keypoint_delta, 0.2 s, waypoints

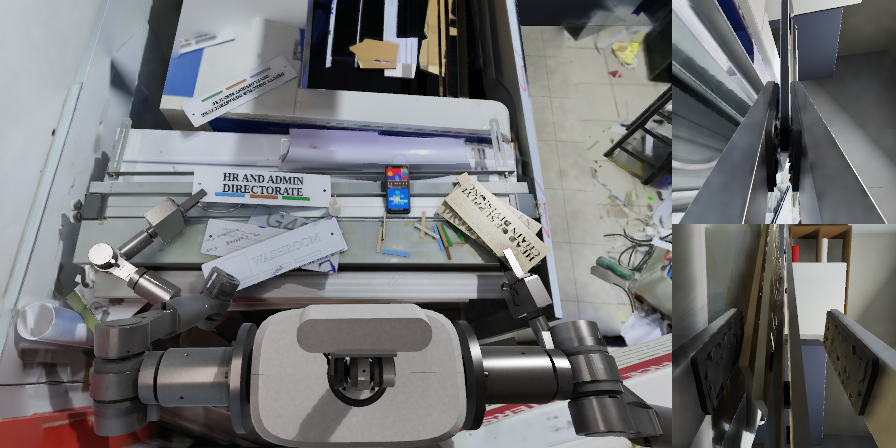R 509 1202 351, -30 5 95, -1 -100 4, 46. L -405 1155 532, 67 14 73, 20 -98 1, 3. Camera 1238, 0 94 35, 100 0 0

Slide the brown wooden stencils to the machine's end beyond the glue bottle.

R510498471499499499499508500 L505501501500504500501495500
